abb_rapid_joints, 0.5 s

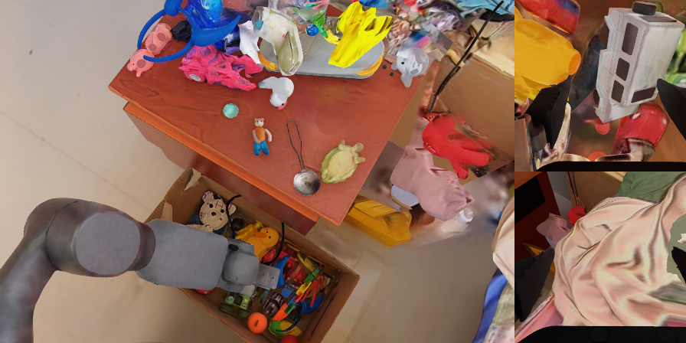R joints -69 -6 55 66 56 -33 -65, 542 -575 719, 71 38 -59, 48 -87 2, 92. L joints 162 91 -63 -68 -87 32 6, 397 17 84, 0 1 -100, -99 -11 0, 71. Camera 366 -47 1254, 24 11 -96, 40 -92 0
T_ROB_R: MoveAbsJ [-69.4,-5.9,55.0,66.5,55.9,-33.1,-64.7], vmax, fine, tool0;
T_ROB_R: g_MoveTo 92.2;
T_ROB_L: MoveAbsJ [161.6,91.4,-62.7,-68.1,-86.6,31.7,6.4], vmax, fine, tool0;
T_ROB_L: g_MoveTo 71.0;

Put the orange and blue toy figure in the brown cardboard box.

T_ROB_L: MoveAbsJ [153.4,88.7,-65.2,-77.8,-88.9,34.7,4.8], vmax, fine, tool0;
T_ROB_L: g_MoveTo 71.5;
